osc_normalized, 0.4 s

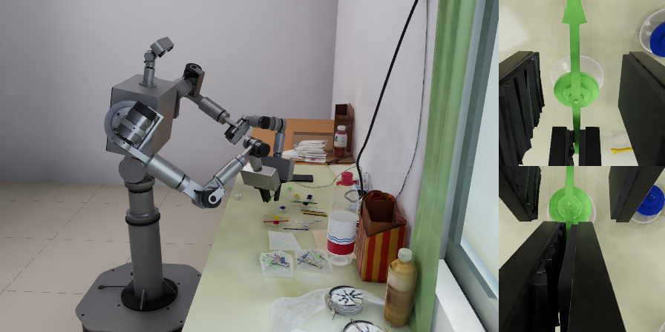R 411 -3 59, 19 40 -90, 90 -43 0, 3. L 429 30 52, -11 -24 -96, 90 -43 0, 37. Camera 525 -1777 843, -10 93 -34, 99 10 0

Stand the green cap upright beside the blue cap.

[0.001, -0.004, 0.015, 0.000, 0.000, 0.000, 0.99, -0.007, 0.003, -0.022, 0.007, -0.002, 0.007, 0.53]
